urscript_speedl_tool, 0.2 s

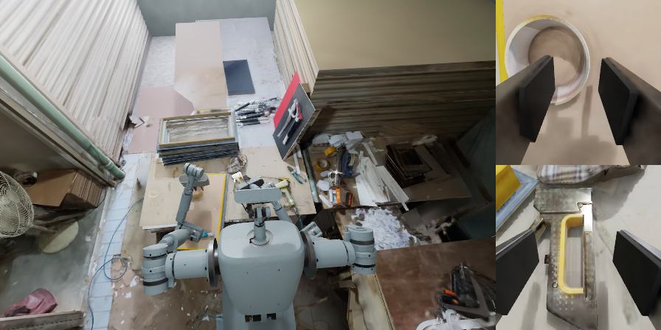R -38 1321 638, -32 75 58, 88 1 47, 64. L -314 1269 564, -1 100 8, 100 0 7, 36. Camera 1375, -1 87 50, 100 1 0

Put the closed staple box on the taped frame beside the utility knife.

speedl(in_tool([0.082, 0.180, -0.125, -0.17, 0.03, 0.18]), a=5) # right
rq_move(80) # right
speedl(in_tool([0.007, -0.174, -0.126, 0.01, 0.02, 0.00]), a=5) # left
rq_move(153) # left
